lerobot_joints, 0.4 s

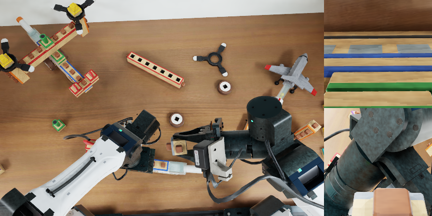R joints 27 51 52 -32 -52 -59, 162 -15 331, 9 95 -31, 85 9 52, 31. L joints -39 82 50 -59 -1 -29, 172 107 92, -1 1 -100, -16 -99 -1, 84. Camera 30 27 893, 36 -1 -93, -5 -100 -1
{"right_j1.pos": 27.1, "right_j2.pos": 51.1, "right_j3.pos": 52.0, "right_j4.pos": -32.1, "right_j5.pos": -52.4, "right_j6.pos": -58.9, "right_grip.pos": 32, "left_j1.pos": -39.3, "left_j2.pos": 82.1, "left_j3.pos": 49.8, "left_j4.pos": -58.5, "left_j5.pos": -0.7, "left_j6.pos": -29.2, "left_grip.pos": 88}

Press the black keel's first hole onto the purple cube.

{"right_j1.pos": 27.1, "right_j2.pos": 51.1, "right_j3.pos": 52.0, "right_j4.pos": -32.1, "right_j5.pos": -52.4, "right_j6.pos": -58.9, "right_grip.pos": 0, "left_j1.pos": -39.4, "left_j2.pos": 83.4, "left_j3.pos": 49.7, "left_j4.pos": -56.6, "left_j5.pos": -0.7, "left_j6.pos": -28.9, "left_grip.pos": 89}
